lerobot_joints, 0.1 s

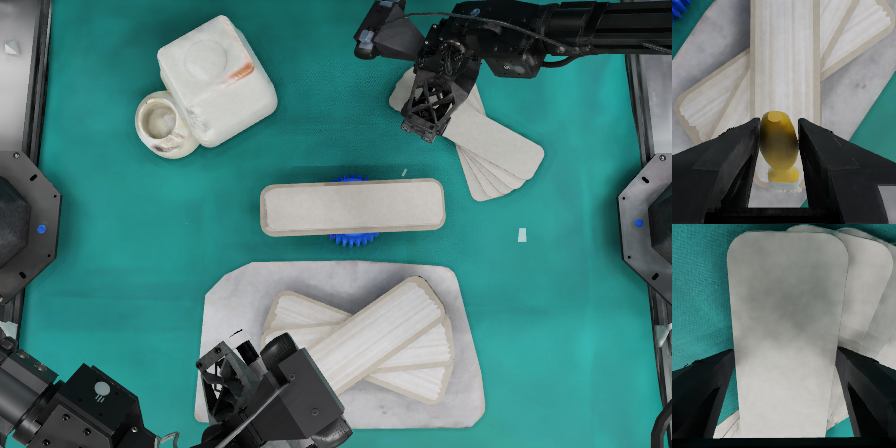R joints -28 20 20 0 50 1, 176 -137 21, -1 -3 -100, 88 -48 1, 55. L joints -37 16 -1 35 67 -83, -191 33 188, 32 -47 -82, -82 -57 0, 19. Camera -153 3 811, 20 0 -98, 1 -100 0
{"right_j1.pos": -28.4, "right_j2.pos": 20.2, "right_j3.pos": 19.8, "right_j4.pos": 0.3, "right_j5.pos": 50.2, "right_j6.pos": 1.1, "right_grip.pos": 78, "left_j1.pos": -36.9, "left_j2.pos": 15.9, "left_j3.pos": -1.2, "left_j4.pos": 35.5, "left_j5.pos": 67.3, "left_j6.pos": -83.0, "left_grip.pos": 27}

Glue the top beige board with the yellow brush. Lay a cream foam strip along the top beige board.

{"right_j1.pos": -28.5, "right_j2.pos": 18.1, "right_j3.pos": 19.0, "right_j4.pos": 0.2, "right_j5.pos": 52.4, "right_j6.pos": 1.3, "right_grip.pos": 64, "left_j1.pos": -37.0, "left_j2.pos": 16.8, "left_j3.pos": -1.1, "left_j4.pos": 35.3, "left_j5.pos": 67.2, "left_j6.pos": -83.0, "left_grip.pos": 9}
